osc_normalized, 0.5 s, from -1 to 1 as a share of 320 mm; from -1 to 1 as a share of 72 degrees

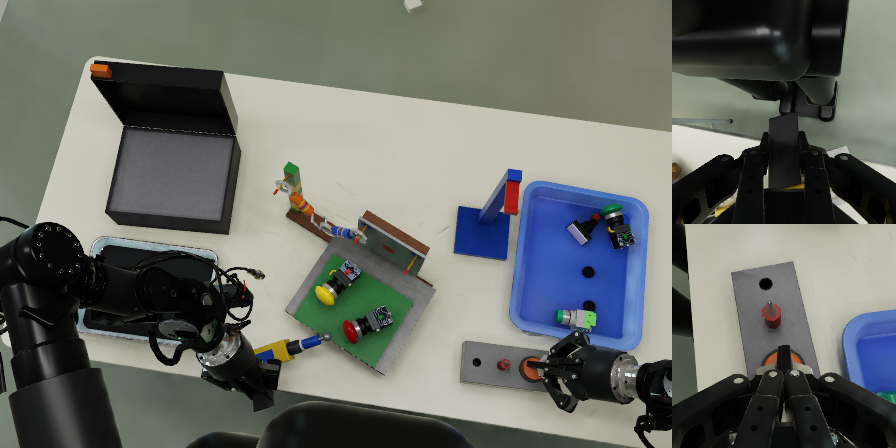R 262 -305 69, 10 56 -82, 98 -17 0, 0. L 153 137 46, -31 -35 -88, -13 94 -33, 30. Camera 105 3 1154, 31 5 -95, 15 -99 0

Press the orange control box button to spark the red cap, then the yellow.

[-0.001, -0.001, 0.002, 0.001, -0.002, 0.000, 1.00, -0.004, -0.038, 0.012, 0.001, 0.001, 0.020, 1.00]
